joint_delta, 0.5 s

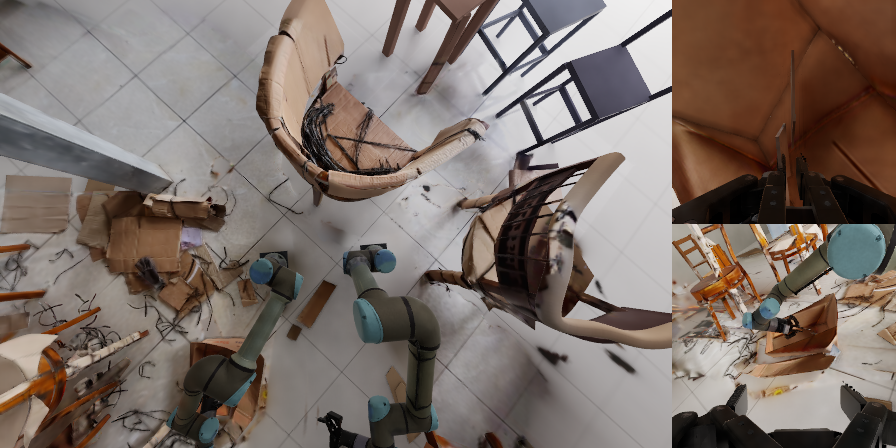R joints 89 -106 -92 -57 34 -80, -621 65 522, -12 83 -54, 92 -11 -38, 88. L joints 238 -22 46 -85 -124 38, -614 699 113, 63 27 -73, -62 -40 -68, 13. Camera 118 -27 1323, 9 -5 -99, -7 -100 4

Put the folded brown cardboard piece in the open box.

R500500500500500500501 L494505514480493507539
